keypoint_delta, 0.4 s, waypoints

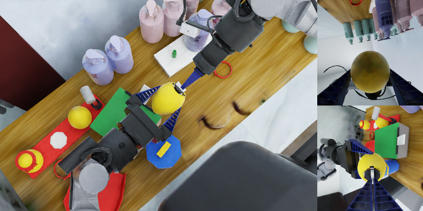R 65 809 221, -65 60 -47, 34 77 54, 5. L 24 842 192, 65 27 71, -69 -19 70, 76. Camera 1135, 0 98 20, 100 0 0

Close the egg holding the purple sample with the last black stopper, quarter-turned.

R490509493501504502498496496 L500501500510502489489496511
